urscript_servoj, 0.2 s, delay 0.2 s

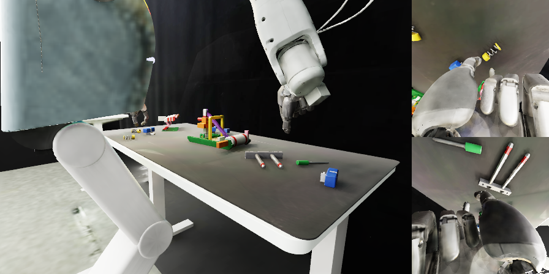R joints 119 -17 -109 86 -54 -60 14, 489 -339 97, 22 4 -98, -89 -40 -21, 26, tips -37 -78 201, -32 -108 200, -18 -75 101, 2 -78 93, 20 -85 82. L joints -24 -49 99 115 -132 40 -30, 320 422 50, -10 15 -98, 83 55 0, 34, tips -48 79 196, -47 123 198, -21 77 100, 0 79 94, 18 86 83. Camera -139 -683 200, 63 75 -19, 77 -64 0
servoj([2.0791, -0.3018, -1.8953, 1.5028, -0.9347, -1.0396, 0.2380]) # right
rq_move(185) # right
set_thumb([-0.037, -0.078, 0.201]) # right
set_index([-0.032, -0.108, 0.200]) # right
set_middle([-0.018, -0.075, 0.101]) # right
set_ring([0.002, -0.078, 0.093]) # right
set_little([0.020, -0.085, 0.082]) # right
servoj([-0.4196, -0.8594, 1.7345, 2.0061, -2.3107, 0.6961, -0.5163]) # left
rq_move(164) # left
set_thumb([-0.048, 0.079, 0.196]) # left
set_index([-0.047, 0.123, 0.198]) # left
set_middle([-0.021, 0.077, 0.100]) # left
set_ring([0.000, 0.079, 0.094]) # left
set_little([0.018, 0.086, 0.083]) # left

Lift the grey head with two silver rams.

servoj([2.0942, -0.3229, -1.8645, 1.4740, -1.2914, -1.0295, 0.1824]) # right
rq_move(179) # right
set_ring([0.002, -0.078, 0.094]) # right
rq_move(165) # left
set_index([-0.048, 0.123, 0.198]) # left
